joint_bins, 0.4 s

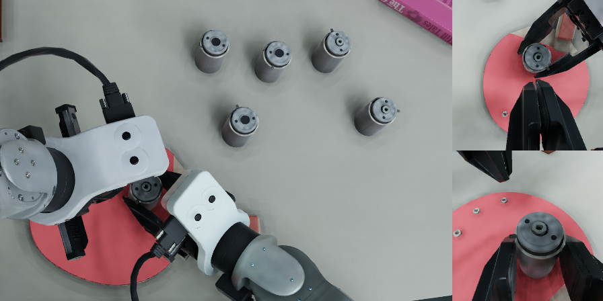R joints -17 -48 31 -23 41 23 7, 282 -42 40, 60 69 -40, 75 -66 -1, 31. L joints -88 42 -61 -8 -75 68 -12, 276 -16 97, 14 -48 -87, -97 -25 -1, 0. Camera 147 -3 733, 24 -17 -96, -6 -98 16

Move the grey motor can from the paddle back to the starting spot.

128 128 128 128 128 128 128 89 129 129 128 126 128 128 128 0
